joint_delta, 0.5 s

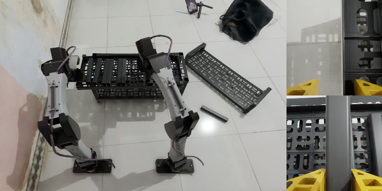R joints 25 107 128 -71 16 19, 432 -67 323, 66 2 -75, 1 -100 -1, 22. L joints 14 98 102 -64 7 11, 411 304 247, 52 2 -86, 3 -100 0, 35. Camera -117 -35 940, 51 -1 -86, 0 -100 2

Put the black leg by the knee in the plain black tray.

R539544459565537517496 L500500499503506502499
